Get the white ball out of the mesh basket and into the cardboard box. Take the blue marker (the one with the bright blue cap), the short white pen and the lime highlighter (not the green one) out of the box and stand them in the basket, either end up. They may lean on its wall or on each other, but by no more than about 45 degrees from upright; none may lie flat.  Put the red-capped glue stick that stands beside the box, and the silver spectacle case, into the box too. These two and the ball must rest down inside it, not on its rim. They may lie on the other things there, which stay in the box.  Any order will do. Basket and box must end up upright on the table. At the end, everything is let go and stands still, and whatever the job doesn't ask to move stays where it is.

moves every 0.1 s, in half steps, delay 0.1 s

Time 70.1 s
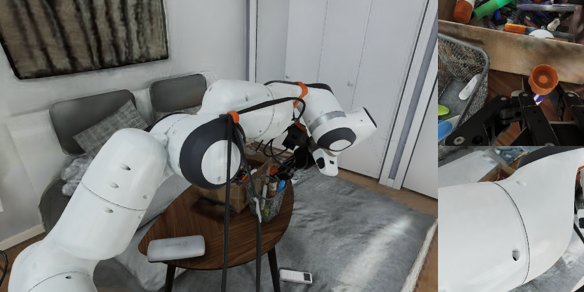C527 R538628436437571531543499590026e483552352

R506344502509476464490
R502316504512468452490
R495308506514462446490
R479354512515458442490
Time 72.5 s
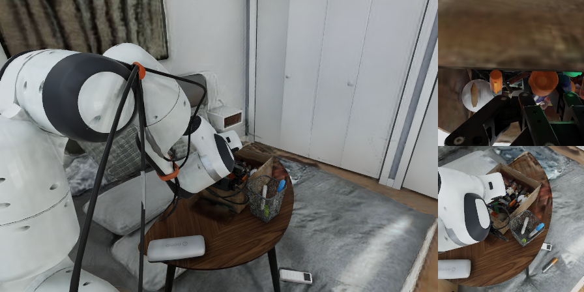C527 R506632448534578552415501553026e446521334

R545496530504512498490
R544496527504512498490
R544494524504512498490
R545494523502512497490
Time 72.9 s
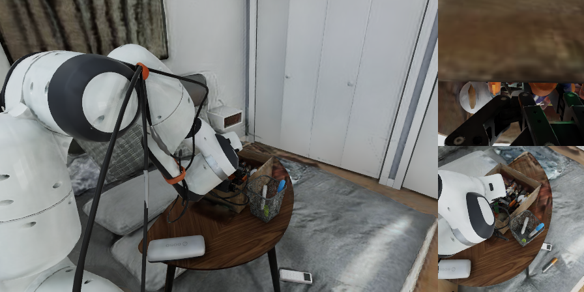C527 R506632449534578553415500553026e447522335

R545494523501510498490
R544494522501510498490
R537494517501508498490
R527494510
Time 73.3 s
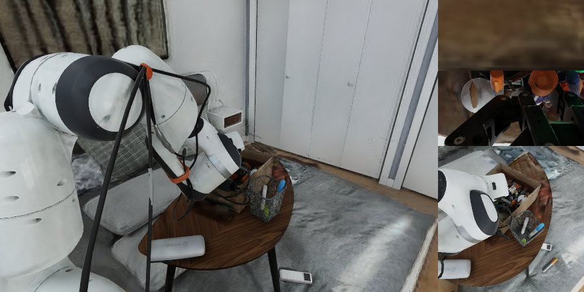C527 R509633451535577553417499555026e448523337

R516492502
R507492497
R505490496
R505490496
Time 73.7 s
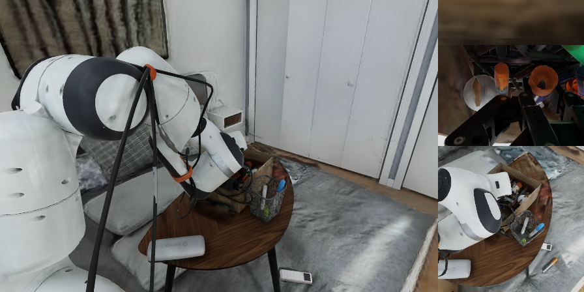C527 R511633452536577553418500557026e448523339

R502490497
R502490497
R500492497
R500492497
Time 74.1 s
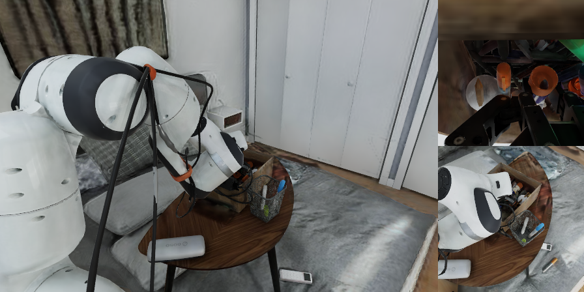C527 R512633452537577552418500558026e448523339

R497492500
R494492501
R493494500
R493494500
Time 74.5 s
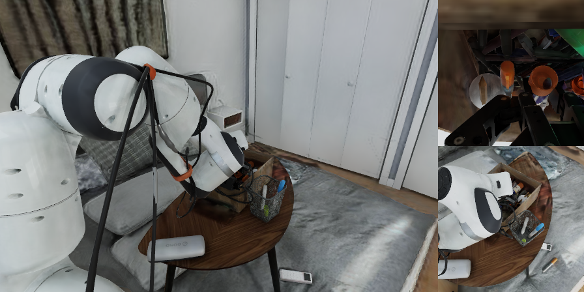C527 R513632452537577552419500558026e448523338

R493496500
R493498500
R493498500
R493500500
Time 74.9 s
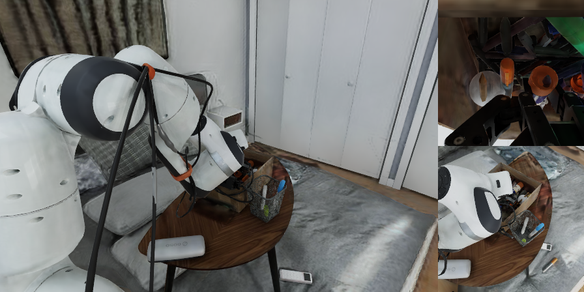C527 R512631452537577552418500557026e448523338

R496502499
R497506498
R498508496
R498508496
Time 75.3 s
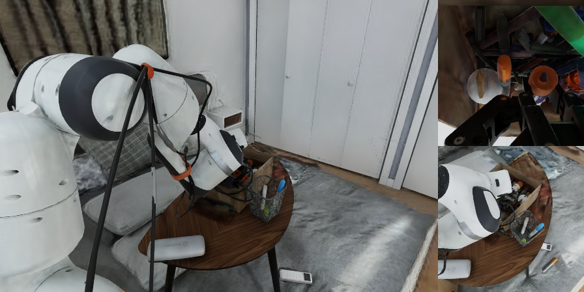C527 R512631452537576553418500557026e448523338

R500506497500500500514
R501504498500500500513
R500502500500500500513
R502502501500500500506
